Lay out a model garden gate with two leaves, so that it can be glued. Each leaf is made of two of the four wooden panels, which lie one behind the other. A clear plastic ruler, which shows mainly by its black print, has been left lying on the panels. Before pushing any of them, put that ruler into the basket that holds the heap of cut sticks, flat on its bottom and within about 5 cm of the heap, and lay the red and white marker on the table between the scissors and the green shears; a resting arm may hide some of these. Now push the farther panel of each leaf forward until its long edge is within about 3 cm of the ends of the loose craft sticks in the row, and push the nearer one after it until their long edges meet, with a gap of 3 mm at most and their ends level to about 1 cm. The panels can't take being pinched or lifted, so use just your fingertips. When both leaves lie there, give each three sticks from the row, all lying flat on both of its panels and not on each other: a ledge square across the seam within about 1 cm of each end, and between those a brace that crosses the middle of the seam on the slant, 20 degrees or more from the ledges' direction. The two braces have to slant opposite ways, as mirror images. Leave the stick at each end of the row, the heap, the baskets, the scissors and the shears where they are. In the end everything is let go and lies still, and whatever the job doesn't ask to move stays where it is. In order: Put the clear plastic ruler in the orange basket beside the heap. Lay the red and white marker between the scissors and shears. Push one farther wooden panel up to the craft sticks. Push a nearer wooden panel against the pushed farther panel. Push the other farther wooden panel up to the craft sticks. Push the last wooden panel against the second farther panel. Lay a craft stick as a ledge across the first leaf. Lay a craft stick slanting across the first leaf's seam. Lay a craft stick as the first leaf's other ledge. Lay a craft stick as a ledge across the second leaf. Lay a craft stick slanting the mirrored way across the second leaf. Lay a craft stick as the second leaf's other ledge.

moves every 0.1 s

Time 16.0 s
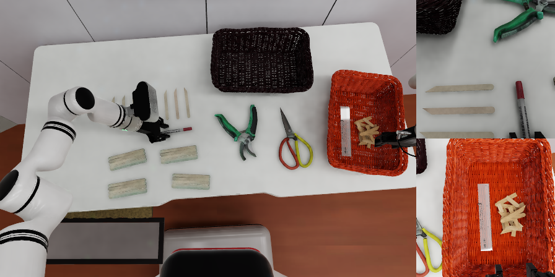C574 R607675295501600509599500489035e614596236 L463710317545589509514503401026e421619260

L500503498
L500504498
L499504498
L499503498
L499503498
L499504498
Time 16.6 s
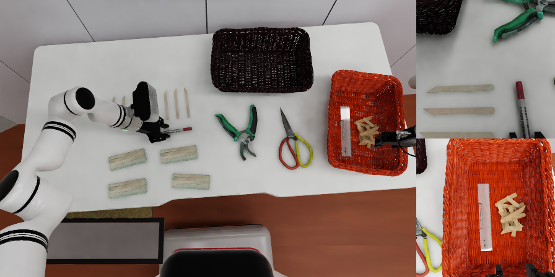C574 R607675295501600509599500489035e614596236 L463710317545589509514504401026e421619260

L500503498500500500484
L501502497500500500484
L500502498500500500479
L500500500500500500487
L500500500500499500491
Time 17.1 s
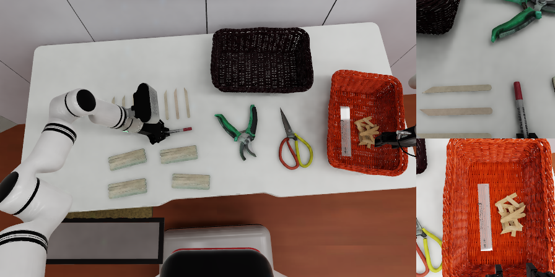C574 R607675295501600509599500489035e614596236 L463711316545589509514503401009e421619259

L500500500500499500491
L499500500500500500491
L498492501
L499484501
L500482500
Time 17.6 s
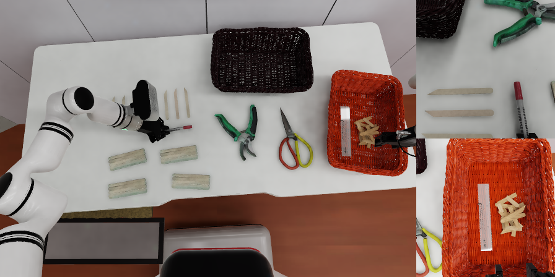C574 R607675295501600509599500489035e614596236 L464707317545589510515503401009e419619259

L498486499
L498493499
L499498500
hold
hold
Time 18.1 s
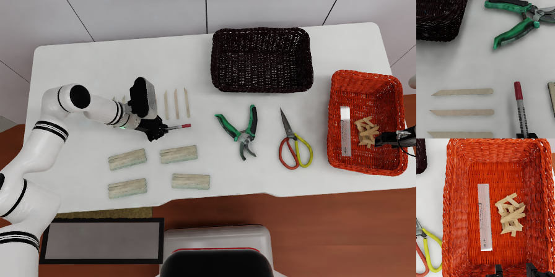C574 R607675295501600509599500489035e614596236 L463705317545589510514504401009e417618258

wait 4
L513495497499495499491
L526491495498489498491
L543487493497483496491
L553487491496478496491
L563491489496476495491
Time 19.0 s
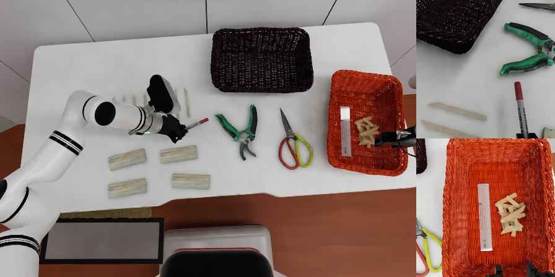C574 R607675295501600509599500489035e614596236 L478700315544588516541496409009e416620256

L566496488496475494491
L567499487495474494491
L569499487495474494491
L571499487495474494491
L571499484495475494491
